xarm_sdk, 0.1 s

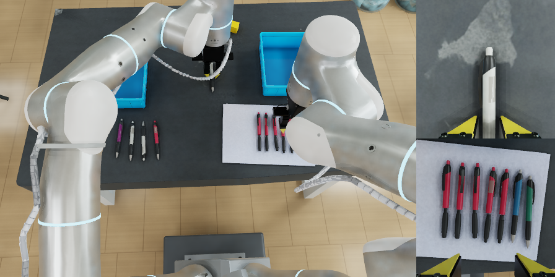R 438 -206 142, 0 0 -100, 1 -100 0, 44. L 712 10 16, 0 0 -100, 1 -100 0, 15. Camera 72 58 967, 38 -3 -92, -3 -100 1
right.set_servo_cartesian([437.7, -206.0, 142.3, 179.9, -0.2, 0.5])
right.set_gripper_position(440)
left.set_servo_cartesian([711.9, 9.6, 15.6, -179.9, 0.1, 0.3])
left.set_gripper_position(149)

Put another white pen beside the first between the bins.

right.set_servo_cartesian([437.5, -206.1, 142.4, 179.9, -0.1, 0.5])
right.set_gripper_position(448)
left.set_servo_cartesian([711.4, 10.7, 23.4, -179.9, 0.0, 0.4])
left.set_gripper_position(141)
